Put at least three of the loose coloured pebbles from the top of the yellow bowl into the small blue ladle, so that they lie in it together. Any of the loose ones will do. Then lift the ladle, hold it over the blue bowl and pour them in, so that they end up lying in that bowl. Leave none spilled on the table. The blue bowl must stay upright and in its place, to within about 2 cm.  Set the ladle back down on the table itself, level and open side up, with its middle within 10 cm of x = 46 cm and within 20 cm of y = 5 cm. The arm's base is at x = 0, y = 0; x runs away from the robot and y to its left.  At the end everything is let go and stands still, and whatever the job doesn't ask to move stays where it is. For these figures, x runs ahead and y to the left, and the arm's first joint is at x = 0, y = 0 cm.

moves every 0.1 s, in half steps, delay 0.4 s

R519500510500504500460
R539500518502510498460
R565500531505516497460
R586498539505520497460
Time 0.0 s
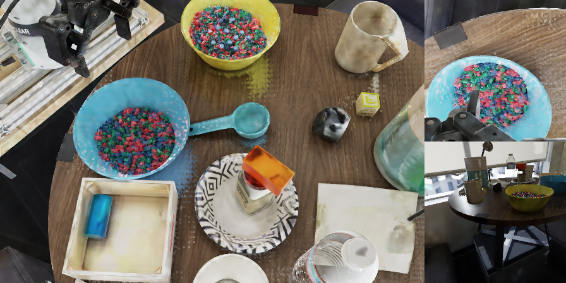C564 R458612335495599489552512584089e375531426

R589496535505520497460
R593496536507522497461
R595496534507522495470
R597496537507524495479
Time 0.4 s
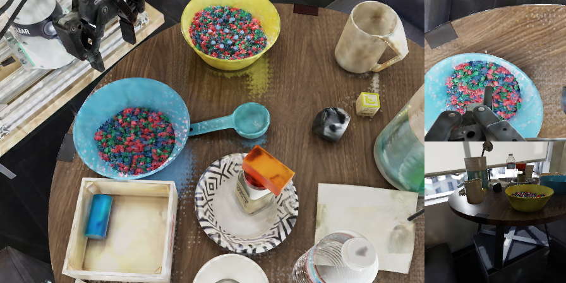C564 R462613338495599490556511582062e376531425

R576496527507518497489
R578498529507520497500
R582498530507522497500
R593498536507524495500
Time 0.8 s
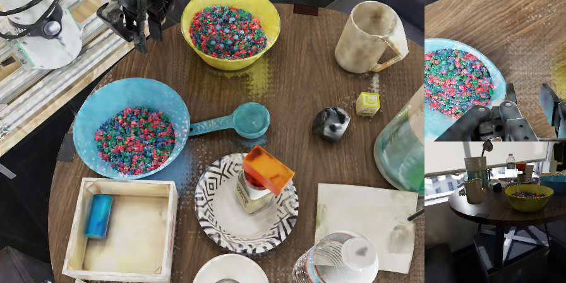C564 R474613344496600492564509577025e381529422

R578498529507518497500
R580506531507518497500
R578512529507520497500
R578516529507520495500
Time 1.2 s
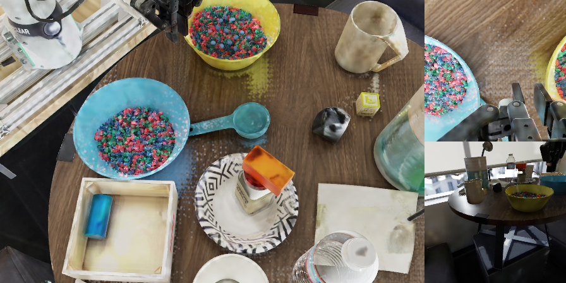C564 R485613349497600494571506571018e387528419

R572516526507518495500
R557512519507514497500
R548510515505512497500
R542508512505510497500
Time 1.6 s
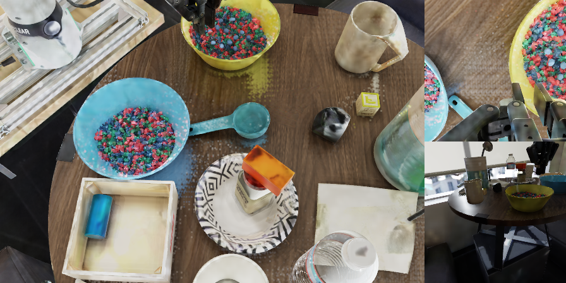C564 R495614354498600496576504564018e392528415

R539508511505510497500
R534508513505508497500
R531508510503508496500
R531506510503508496500
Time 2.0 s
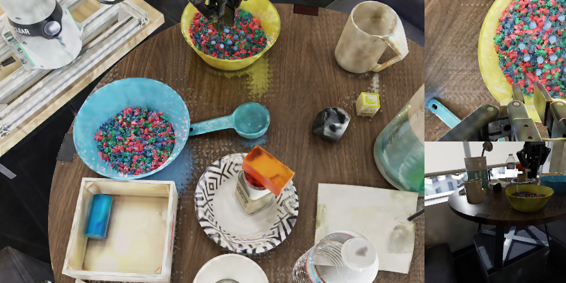C564 R502617356498600498580503560018e397528412

R528506511503508496500
R528506511503508496500
R523504508502506498500
R519500506
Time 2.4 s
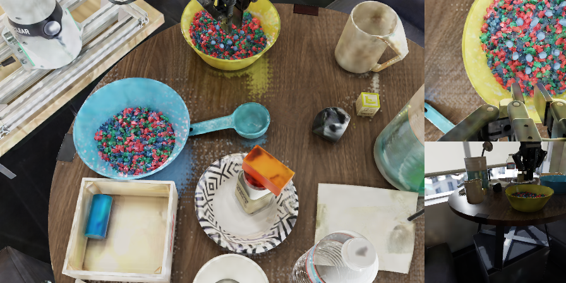C564 R505619358499600499582502557018e399528411

R516498503
R514496503
R512496502
R509496504
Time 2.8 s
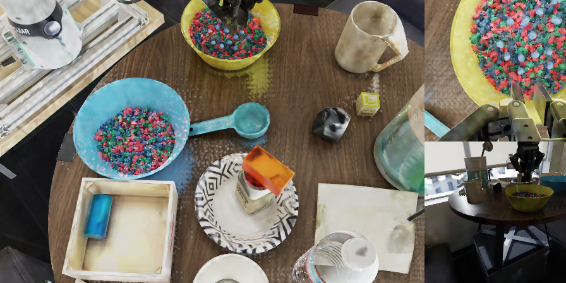C564 R507620359499600499583501556018e400528410

R509498504
R506498503
hold
hold
